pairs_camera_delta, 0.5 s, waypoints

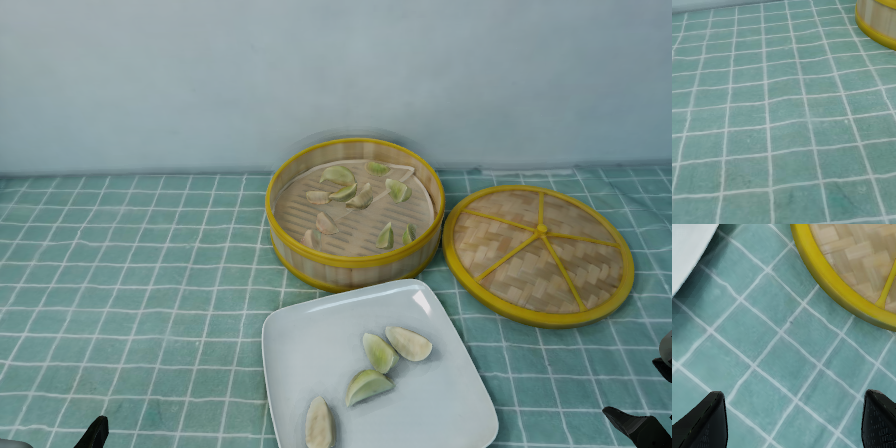R 267 149 411, -13 8 99, 78 -61 15, 56. L -255 171 402, 8 -39 92, 99 12 -3, 99. Camera 538, -3 -69 -72

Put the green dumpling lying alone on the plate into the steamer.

R: position x=-70 y=-24 z=+23 rotation rx=-15.9 ry=-7.6 rz=-33.2 grip=-1
